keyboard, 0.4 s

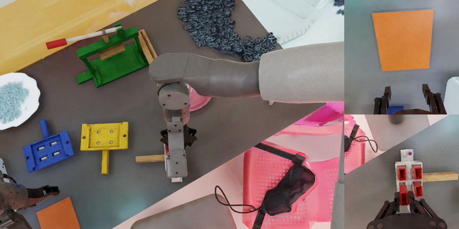R -23 764 169, 1 97 -26, -100 -1 -5, 16. L -390 804 41, -2 100 4, -90 0 -44, 59. Camera 855, -5 95 32, 100 6 0

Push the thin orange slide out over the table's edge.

R> f5 w1 x16 L> f7 e1
